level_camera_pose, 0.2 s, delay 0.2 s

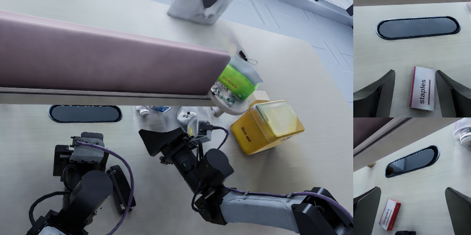R 247 589 378, -53 17 83, 70 63 32, 86. L 78 626 310, -9 20 98, 99 -12 12, 55. Camera 700, 40 72 57, 88 -48 0
R562647344447517583570563532086 L519656327491520598599488512055

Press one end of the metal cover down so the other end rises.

R562647344447517583570563532087 L514651335479525594585458530044
